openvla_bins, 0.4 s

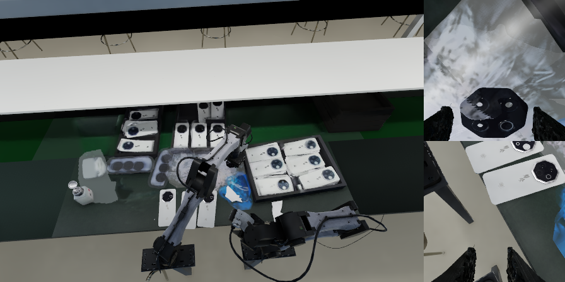R 91 320 804, -58 21 79, 43 -75 51, 26. L 96 106 1106, -3 54 84, 80 51 -30, 63. Camera 999, -2 -57 -82

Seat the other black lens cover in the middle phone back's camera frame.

128 128 128 128 128 128 71 128 128 127 128 128 128 141
